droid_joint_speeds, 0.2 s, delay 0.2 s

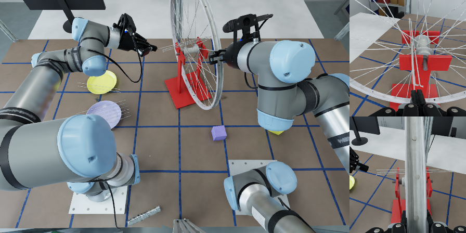R joints 106 -126 118 -135 -87 -3, 358 -116 491, 72 26 -64, 35 -94 0, 24. L joints -78 -83 -115 -56 35 71, 525 120 360, 29 -78 -55, -93 -35 1, 4. Camera -114 24 942, 46 0 -89, 0 -100 0

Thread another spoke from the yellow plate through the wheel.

[0.00, 0.00, 0.00, 0.00, 0.00, 0.00, 1.00, -0.08, -0.07, 0.03, 0.14, 0.03, -0.13, 1.00]
